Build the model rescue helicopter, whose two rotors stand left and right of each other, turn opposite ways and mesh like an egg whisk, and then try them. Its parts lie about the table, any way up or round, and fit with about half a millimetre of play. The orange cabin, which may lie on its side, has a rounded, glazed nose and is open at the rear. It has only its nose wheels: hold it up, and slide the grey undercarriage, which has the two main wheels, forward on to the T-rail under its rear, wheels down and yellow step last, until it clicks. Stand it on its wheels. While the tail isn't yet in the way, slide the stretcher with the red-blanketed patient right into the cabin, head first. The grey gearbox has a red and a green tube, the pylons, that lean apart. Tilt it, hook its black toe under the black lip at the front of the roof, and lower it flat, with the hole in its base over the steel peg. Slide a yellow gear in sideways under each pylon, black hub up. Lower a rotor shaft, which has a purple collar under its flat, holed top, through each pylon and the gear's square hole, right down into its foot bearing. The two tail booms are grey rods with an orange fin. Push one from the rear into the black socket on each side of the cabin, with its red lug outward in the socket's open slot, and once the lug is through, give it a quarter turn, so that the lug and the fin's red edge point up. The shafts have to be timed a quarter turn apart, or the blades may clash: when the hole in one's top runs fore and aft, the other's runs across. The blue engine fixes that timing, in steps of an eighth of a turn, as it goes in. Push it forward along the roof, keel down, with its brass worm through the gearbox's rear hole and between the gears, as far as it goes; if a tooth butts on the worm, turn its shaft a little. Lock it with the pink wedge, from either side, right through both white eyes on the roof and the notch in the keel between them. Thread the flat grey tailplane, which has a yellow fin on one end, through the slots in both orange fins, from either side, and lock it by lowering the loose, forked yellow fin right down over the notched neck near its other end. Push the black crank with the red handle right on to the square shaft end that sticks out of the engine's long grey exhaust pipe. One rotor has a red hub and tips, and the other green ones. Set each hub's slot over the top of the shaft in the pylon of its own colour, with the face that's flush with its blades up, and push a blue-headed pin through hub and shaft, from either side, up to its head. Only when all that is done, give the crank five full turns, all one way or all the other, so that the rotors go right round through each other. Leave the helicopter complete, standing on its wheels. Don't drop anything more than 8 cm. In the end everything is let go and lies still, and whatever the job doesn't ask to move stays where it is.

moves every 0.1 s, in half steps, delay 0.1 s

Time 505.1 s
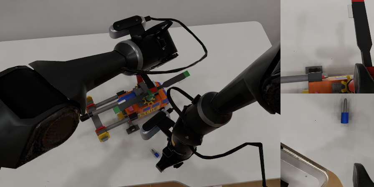C559 R524672296499600503579500561022 L497637355480587545591500541014

hold
hold
L500502500498498500514
L500502500498498500510
L498502500498500500506
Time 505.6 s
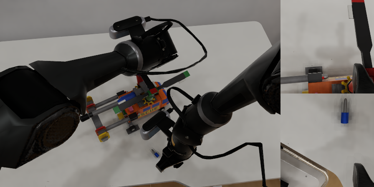C559 R524672296499600503579500561022 L497638355480587545591500541024

hold
hold
hold
L501484492
L504470484
L506460481
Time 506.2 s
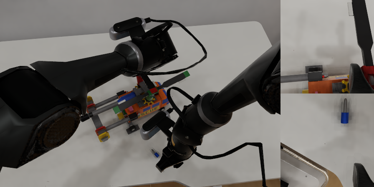C559 R524672296499600503579500561022 L497636355480587545591500541024

L509452475
L504466478
L502482484
L497492490
L497496492
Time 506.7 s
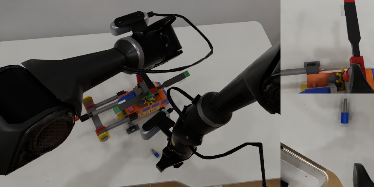C559 R524672296499600503579500561022 L499632353481587546591499540024

L497496492
L497494492
L499496494
L500496496
hold
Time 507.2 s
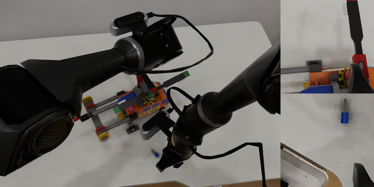C559 R524672296499600503579500561022 L498631352480587545591500541024

hold
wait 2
R479514508
R460526514
R463524512
R469524509
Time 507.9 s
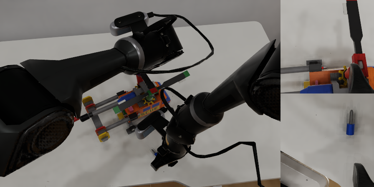C559 R518675298498600503579500562022 L498631352480587545591500541024

R475524507
R477522508
R479518506
R483516504
R492510501
